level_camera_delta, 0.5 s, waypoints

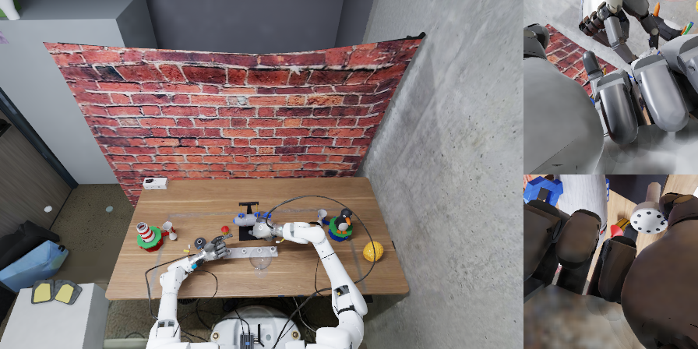R -20 1195 635, 1 87 49, 88 23 -42, 28, tips -64 -145 228, -63 -185 229, -30 -140 134, -6 -137 140, 10 -146 127. L -176 1142 590, 66 -75 -10, 71 57 42, 38, tips -61 147 219, -61 196 220, -28 154 120, -7 157 116, 12 162 110. Camera 1339, -1 76 65, 100 1 0

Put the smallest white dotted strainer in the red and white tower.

R443456476560463493472t500501500i500501500m500500500l500500500 L491519478497504496499i500500500m500500500
